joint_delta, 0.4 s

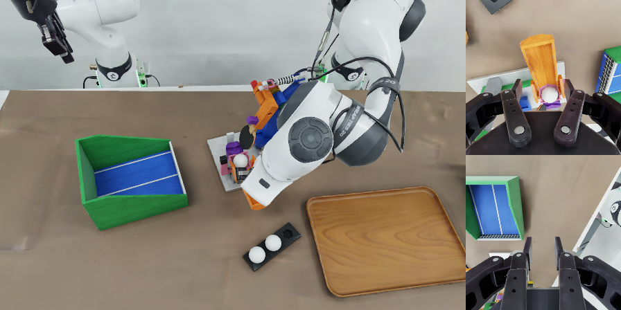R joints 17 -37 -14 -126 -1 89 80, 349 -394 340, -4 13 -99, -96 -29 0, 29. L joints -22 42 -20 -60 -4 87 -38, 572 44 146, -36 -13 -92, 12 -99 10, 61. Camera 1030 -45 896, -58 3 -82, 2 100 2

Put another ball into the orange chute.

R500500500500500500500499 L487542527528642632743503
